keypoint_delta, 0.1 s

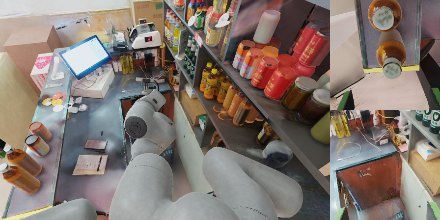R -67 581 618, 5 46 89, 100 0 -6, 88. L -599 565 291, -2 100 0, 97 2 24, 87. Camera 1144, 0 74 67, 100 0 0

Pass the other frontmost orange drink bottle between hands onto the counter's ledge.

R500500500 L507494498507499504499503498
